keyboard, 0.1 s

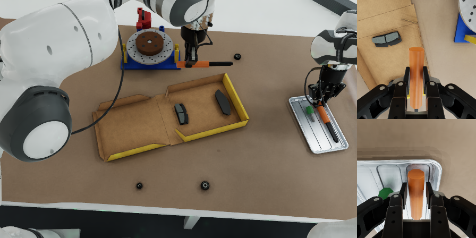R 576 816 533, 5 94 -34, 99 0 15, 31. L 57 649 578, -5 100 0, -5 0 100, 22. Camera 837, 3 87 49, 100 -4 0

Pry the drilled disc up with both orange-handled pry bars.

R> z6 L> x22
